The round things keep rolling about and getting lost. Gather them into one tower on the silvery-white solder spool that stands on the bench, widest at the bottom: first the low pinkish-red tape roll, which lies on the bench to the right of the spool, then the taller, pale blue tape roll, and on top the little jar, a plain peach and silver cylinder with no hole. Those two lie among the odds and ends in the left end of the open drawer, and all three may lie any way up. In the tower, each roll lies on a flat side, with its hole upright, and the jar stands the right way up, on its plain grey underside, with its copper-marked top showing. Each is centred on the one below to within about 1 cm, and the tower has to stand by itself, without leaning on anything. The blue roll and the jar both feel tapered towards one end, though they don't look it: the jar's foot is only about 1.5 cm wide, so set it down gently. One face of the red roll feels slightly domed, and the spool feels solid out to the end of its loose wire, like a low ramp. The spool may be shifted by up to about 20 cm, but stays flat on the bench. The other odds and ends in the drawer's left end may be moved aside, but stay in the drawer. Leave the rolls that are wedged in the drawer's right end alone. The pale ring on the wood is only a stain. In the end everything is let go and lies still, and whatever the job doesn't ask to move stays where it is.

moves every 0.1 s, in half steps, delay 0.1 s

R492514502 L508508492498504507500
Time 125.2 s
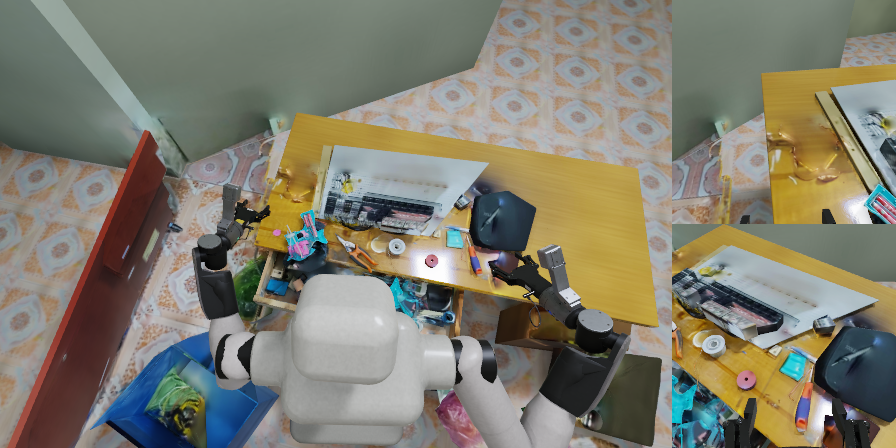C567 R607733325469559574593501538070e593725210 L426762382524557579595500470070e423755255

R485528506 L514518482493510514500
R469552509498496500500e489486482 L526532463485520524500
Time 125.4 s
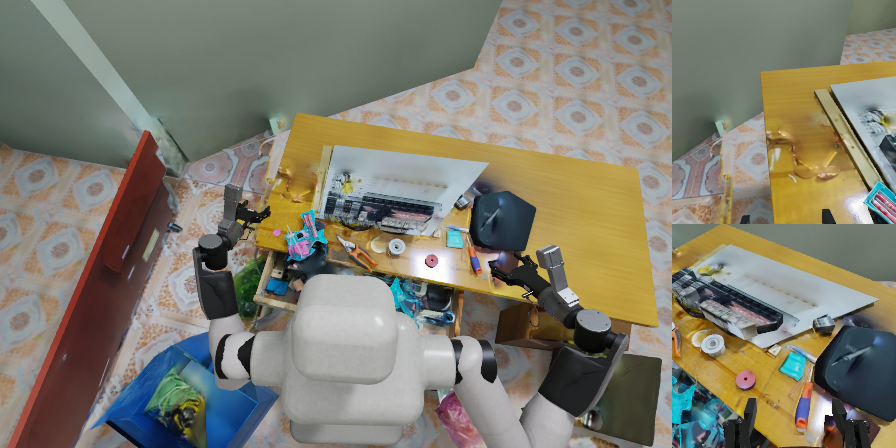C567 R606735325469559574593501537070e593725210 L427763381524558578595503469070e422754255

R460568514498494499500e489484480 L532542447481528531500
R446594513496492499500 L535544426478538536496
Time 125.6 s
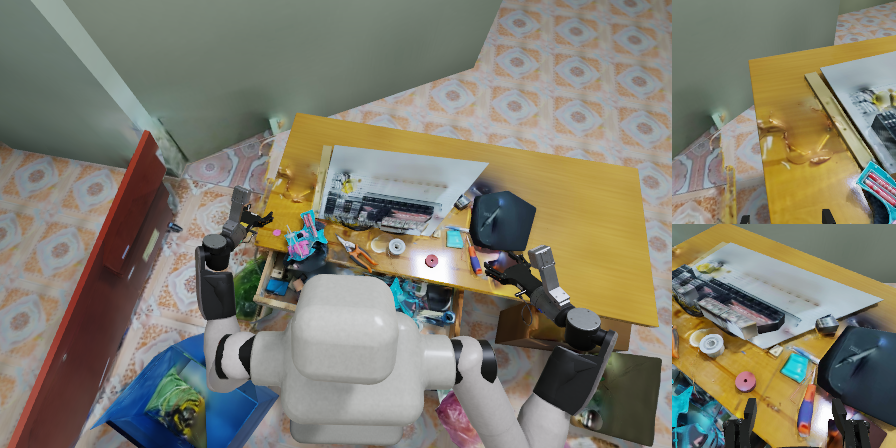C567 R603740327469559574592500538070e592724208 L430766377524564573592509461070e417751253

R436606517496492501500 L534546410474546539500
R430610519497492503493 L523540400474554537492
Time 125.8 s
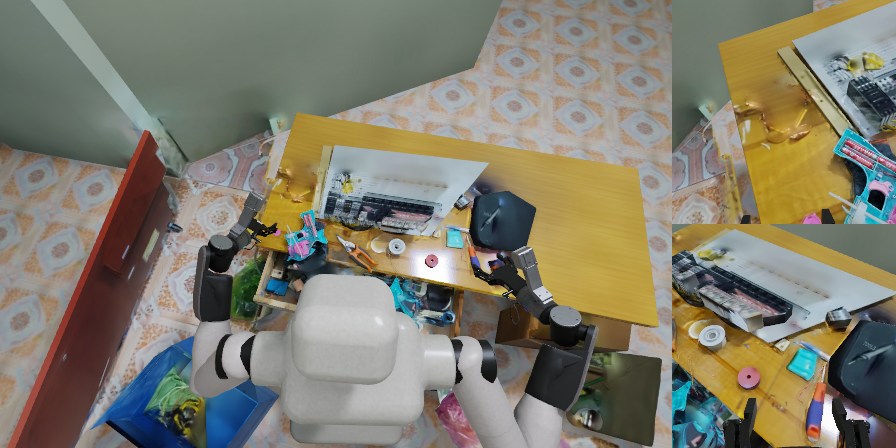C567 R599750329468561573591499541070e590724207 L434770369525573564583517448068e408746251

R429608521496492501493 L516534395475558535494
R431608523496494501493 L506528396479560532491
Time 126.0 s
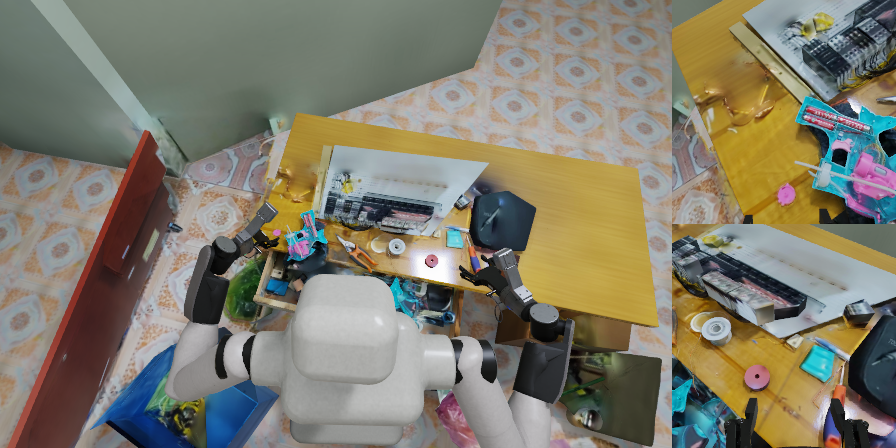C567 R592761331467562571590499543067e589726208 L436774359527581552569521431064e398738249

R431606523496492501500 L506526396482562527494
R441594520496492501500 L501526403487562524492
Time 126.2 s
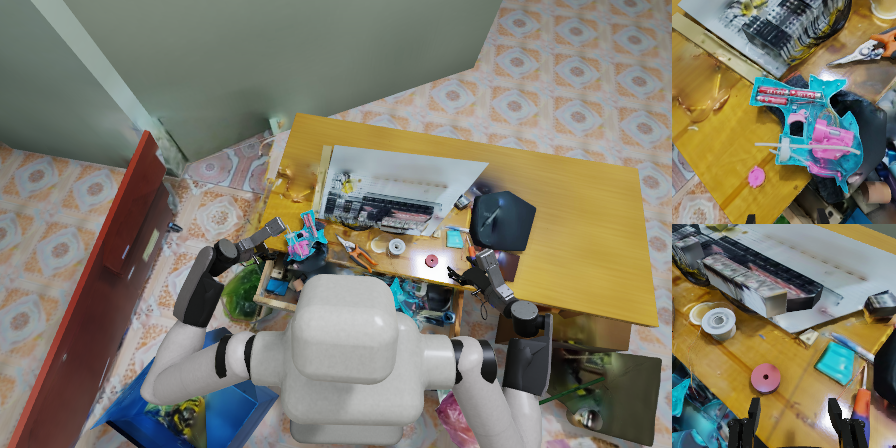C567 R586772333466563570589499545063e588728209 L438776349529587540549522416059e390728247

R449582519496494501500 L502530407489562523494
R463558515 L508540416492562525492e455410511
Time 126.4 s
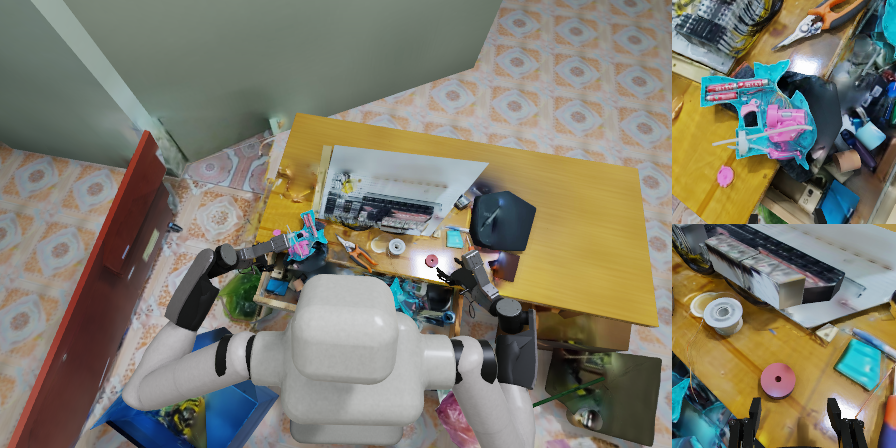C567 R581781335464564568588500547062e589730211 L438779340529591530527522406054e385720246

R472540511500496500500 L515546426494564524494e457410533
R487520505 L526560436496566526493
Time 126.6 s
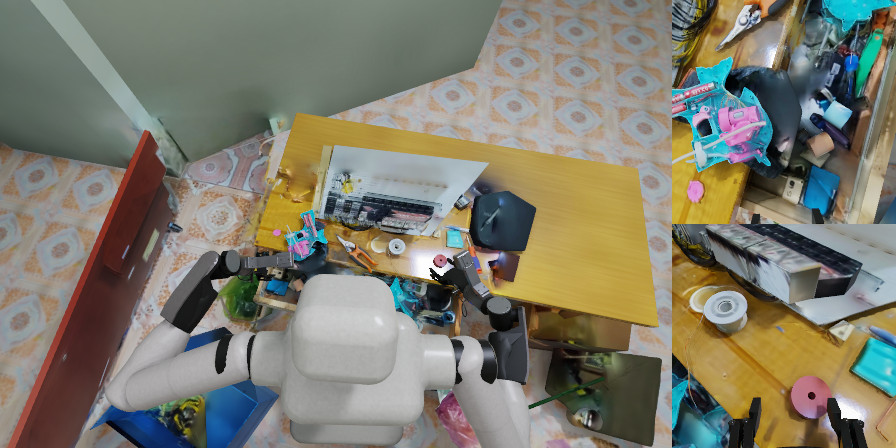C567 R577786337463564568588500548062e589732213 L439782333527594522504522403049e381712247

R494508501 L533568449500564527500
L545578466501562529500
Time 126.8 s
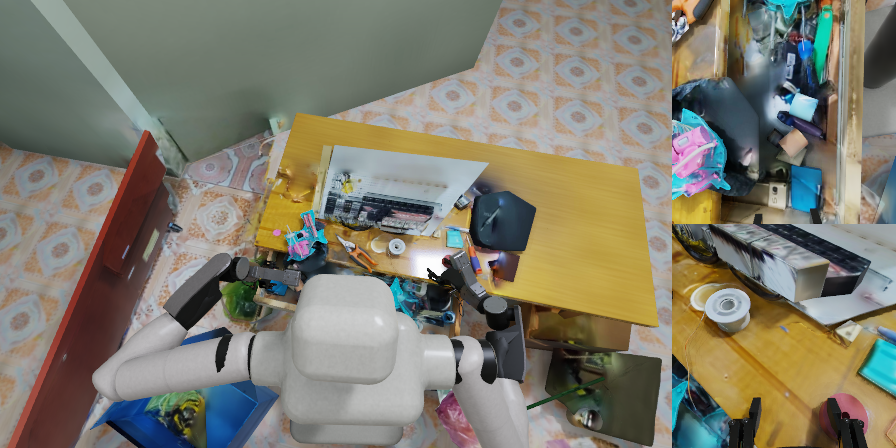C567 R576788337463564567588500548062e588733214 L442789327523596516479521404045e378708253

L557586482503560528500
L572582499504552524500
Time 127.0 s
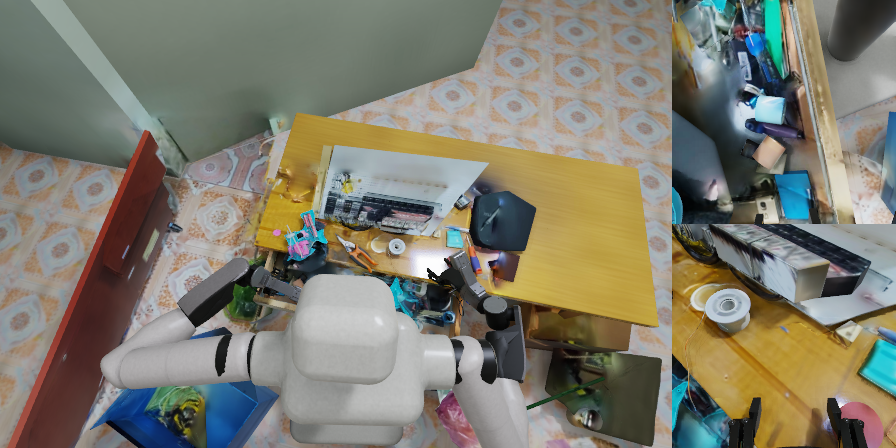C567 R576788337463564567588500548062e588733214 L445797323514598512456517412044e380713258

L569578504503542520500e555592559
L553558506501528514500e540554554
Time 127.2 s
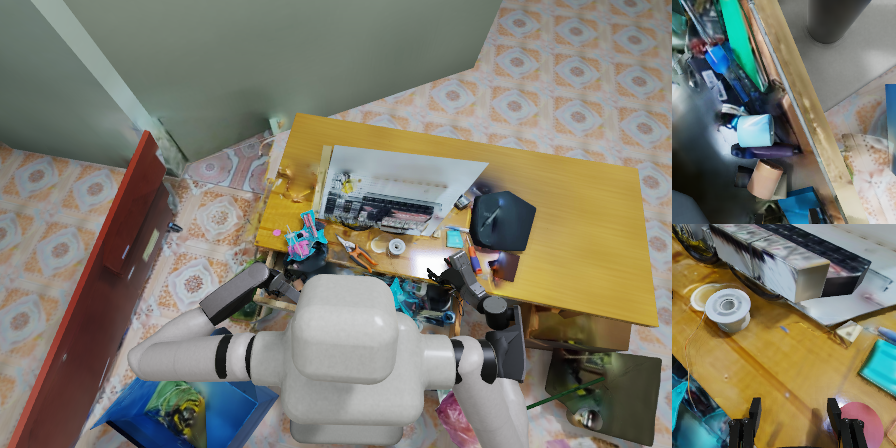C567 R576788337463564567588500548062e588733214 L451806323507599512440514421044e385724263

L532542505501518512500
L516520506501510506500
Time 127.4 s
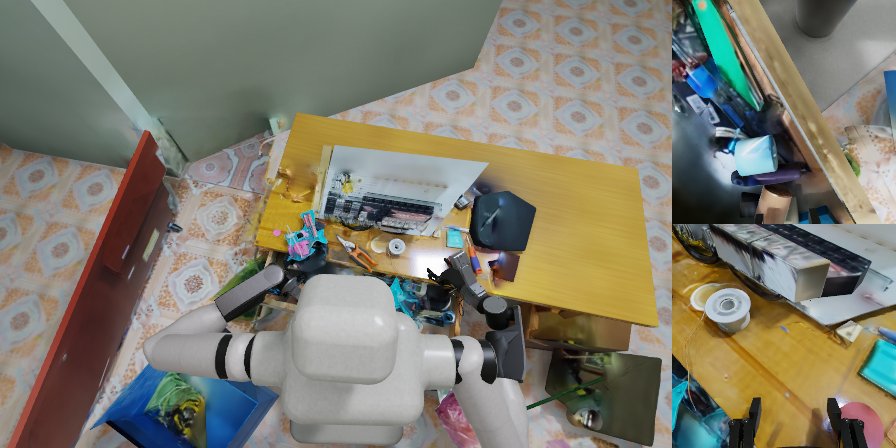C567 R576788337463564567588500548062e589733214 L456811324503599512432511427044e389729267

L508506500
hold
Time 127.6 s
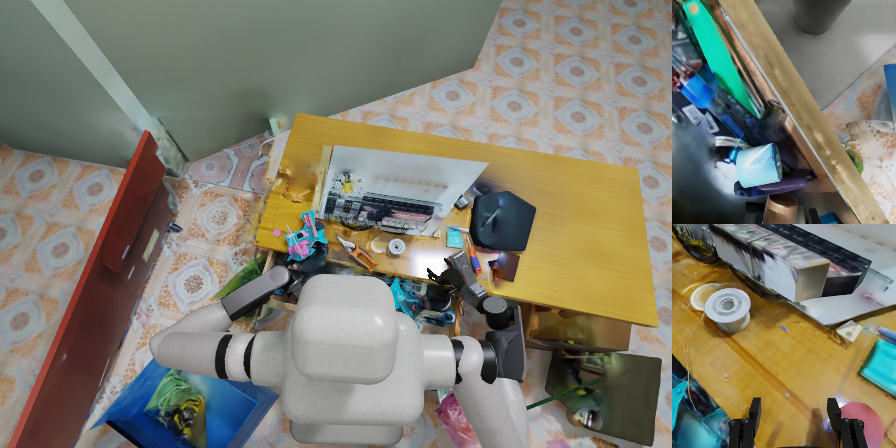C567 R576788337463564567588500548062e589733214 L457813324502599512430510429044e391731269

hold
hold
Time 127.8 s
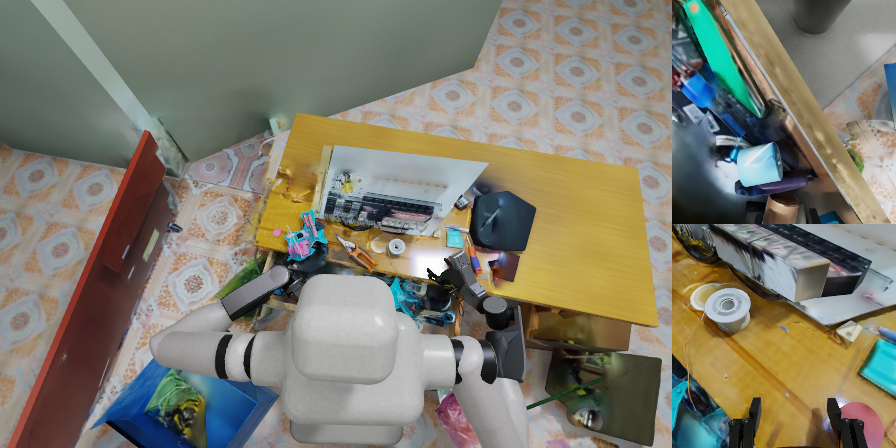C567 R576788337463564567588500548062e588733214 L457813324502599512430510429044e391731269

R506492499502510500500
R510484498503518497500
R533476490501534498500
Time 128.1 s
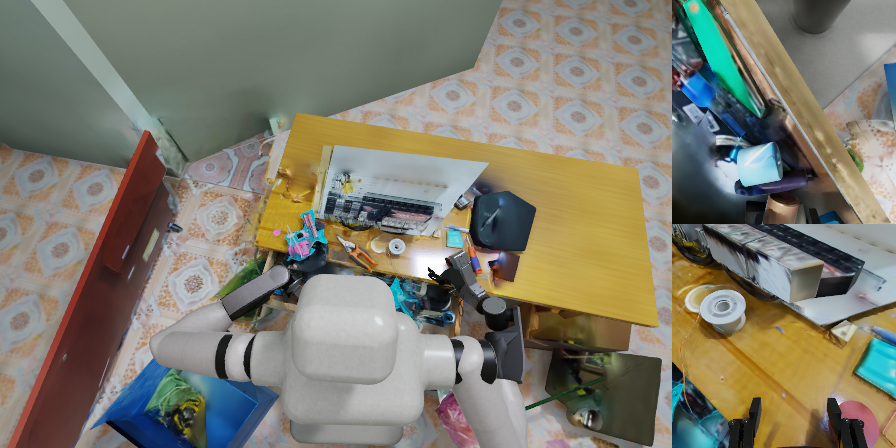C567 R577787337466564569589499545062e587733212 L457813324502599512430510429044e391731269

R556470484501546498500
R563486487502550501500
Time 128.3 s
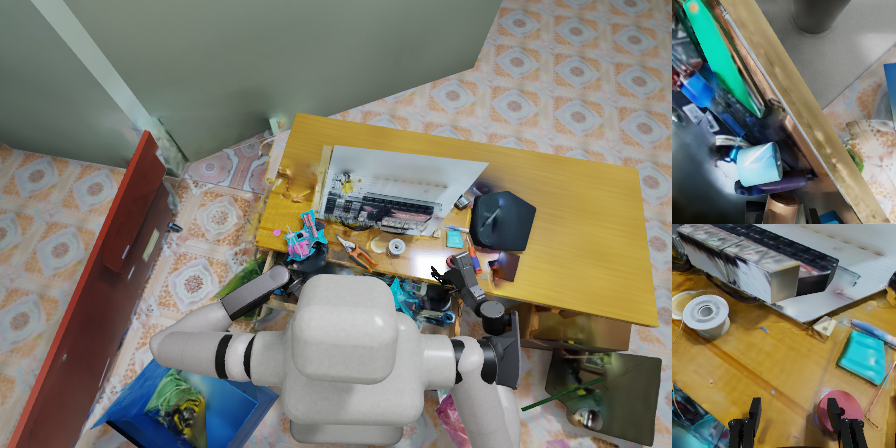C567 R581785337477564574595497532062e581733209 L457813324502599512430510429044e391731269

R558506494503550505500
R539518501504540507500
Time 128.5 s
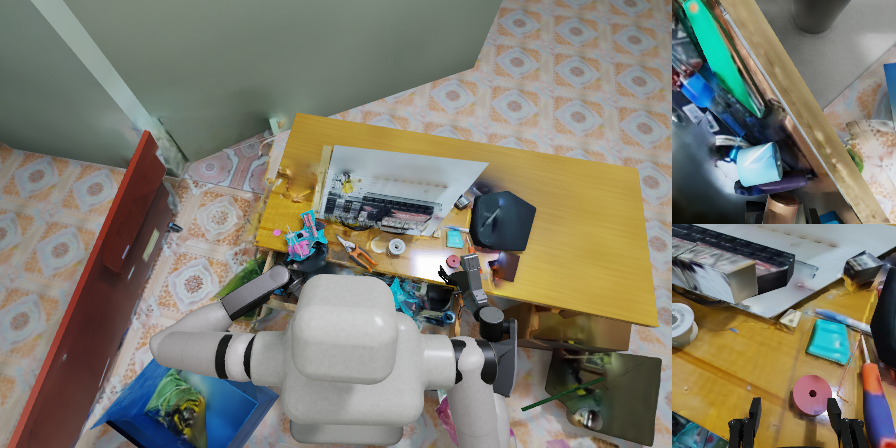C567 R588784335491563577599497515062e573734207 L457813324502599512430510429044e391731269

R515518504504528507500
R505514503501514504500
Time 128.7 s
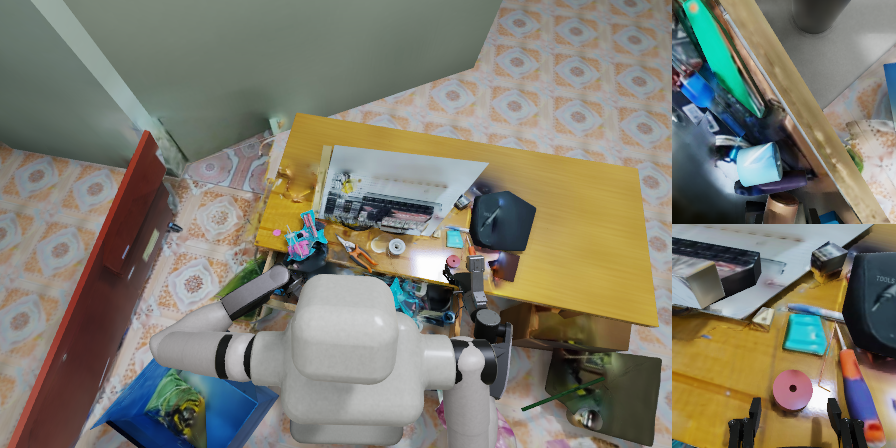C567 R592786336499562579600498502062e567736207 L457813324502599512430510429044e391731269

R498504500e502498500
Re510496498
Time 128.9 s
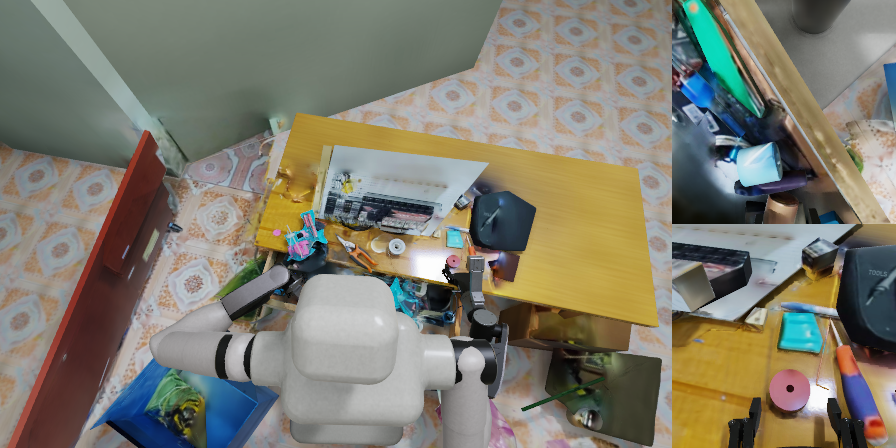C567 R592787336502561579600499498062e565737208 L457813324502599512430510429044e391731269

hold
hold
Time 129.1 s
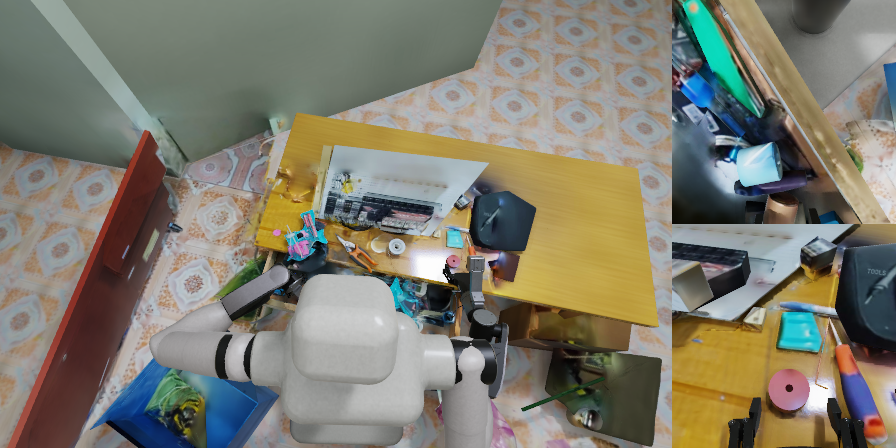C567 R592787336502562579600499498062e566737208 L457813324502599512430510429044e391731269

hold
R497510513 L501514504
R496522526 L502528508
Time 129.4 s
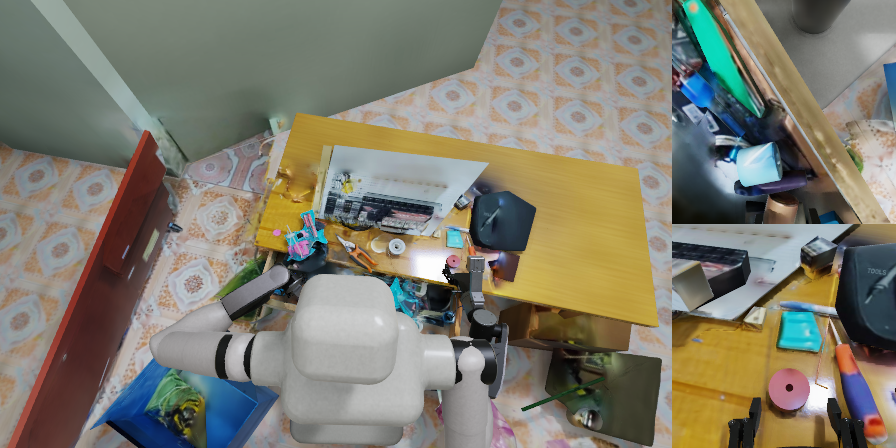C567 R592787336502562579600500498062e566737208 L457813324502599512430510429044e391732269

R499526529 L504532507
R498522527 L504528507e502500518
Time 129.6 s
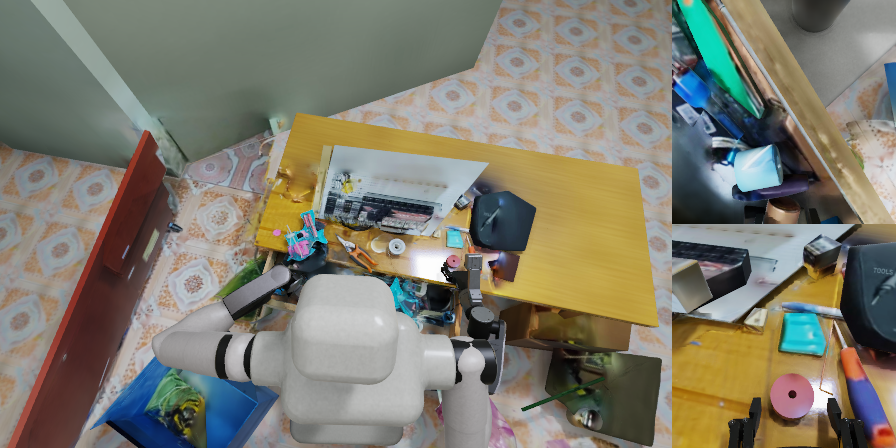C567 R591790339502562579600500498062e567739210 L457816325502599512430510429044e392732269

R500512516500500500467e517508512 L503516505502500500475e498494519
R500504508500500500467e515500504 L497504505502500501475
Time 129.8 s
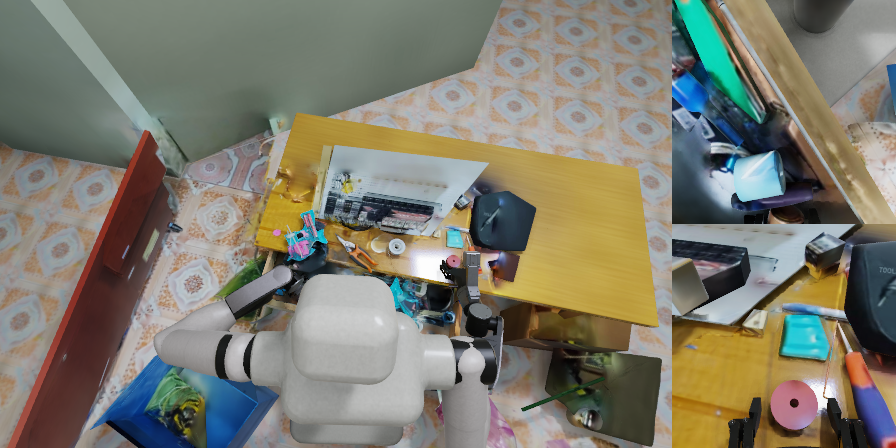C567 R591791341502561579600500498056e568740212 L458819325502599512430510429041e392733271

R500502502500500500479 L499500502500500502482
R500504498500500500488 L499500502500500500482
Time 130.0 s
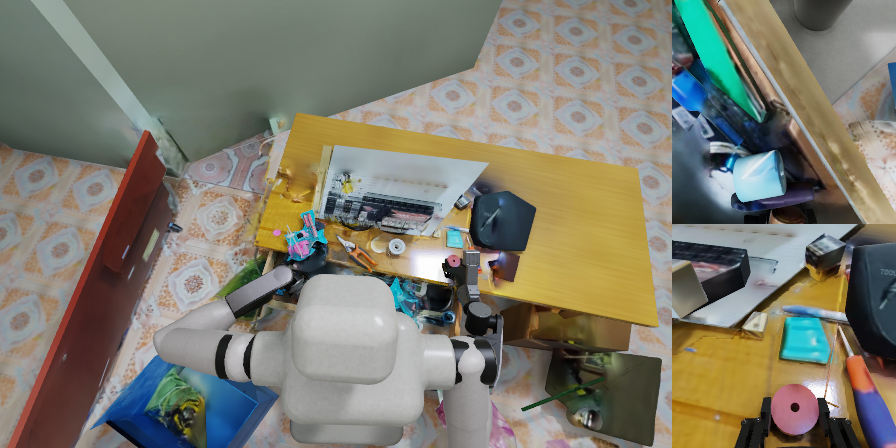C567 R591792342502561579600500498042e569741212 L458819325502599513430510429037e392732272

R501502498500500500488 L500500502500500500482
R501502498500500500488
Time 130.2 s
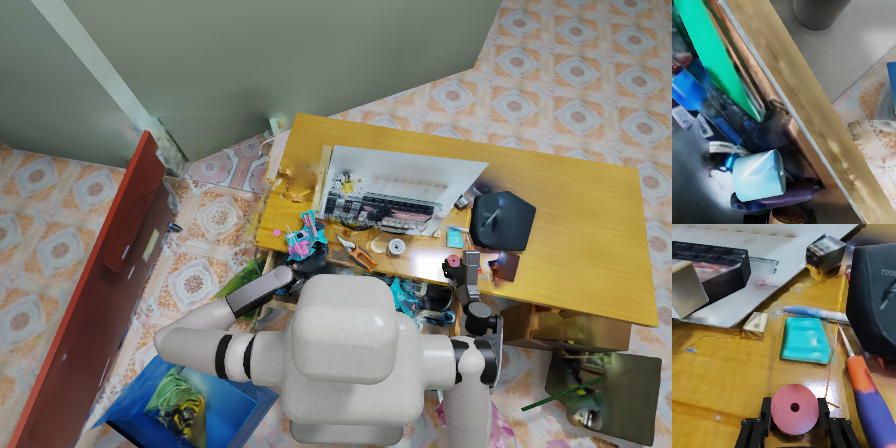C567 R591792342502561579600500498042e569740212 L458819325501599512430510429037e392732272

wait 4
R494490493500498500490 L499484496
R487476487500494500490 L501468494
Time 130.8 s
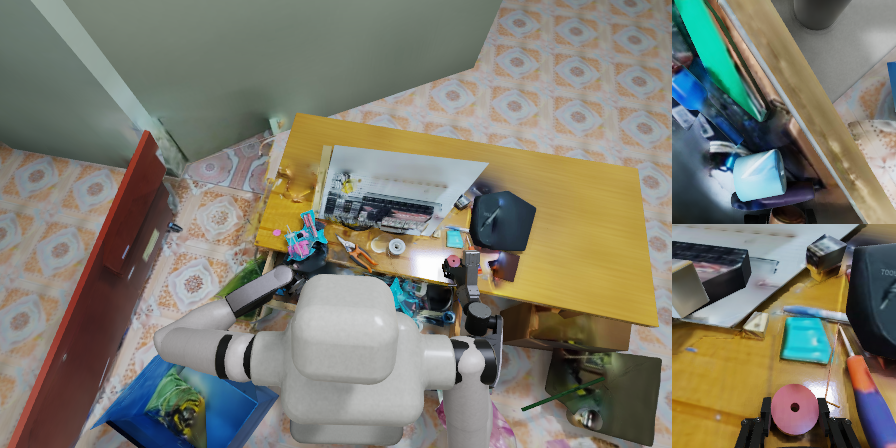C567 R591792342501561579600500498042e569740212 L458819325501599512430510429037e392732272

R453462491504480499490 L505440488500500490490
R423454498506468501490 L508420484500498482490e456438496
